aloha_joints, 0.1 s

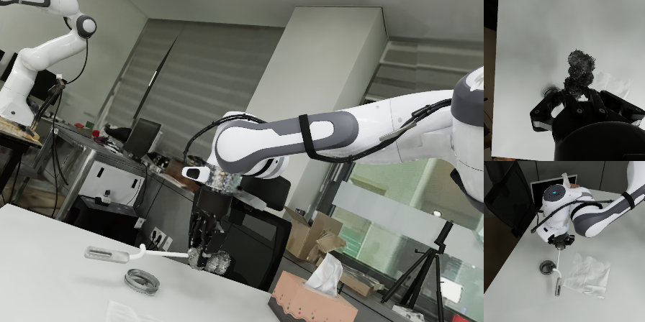R joints 2 68 31 -57 -42 114 -69, 740 205 118, 3 -19 -98, -97 -24 2, 41. Camera 60 460 314, 94 -34 7, -33 -83 44
[0.035, 1.180, 0.534, -0.993, -0.741, 1.991, -1.212, 0.46]

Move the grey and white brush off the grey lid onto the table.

[-0.013, 1.127, 0.543, -1.095, -0.809, 2.068, -1.418, 0.02]
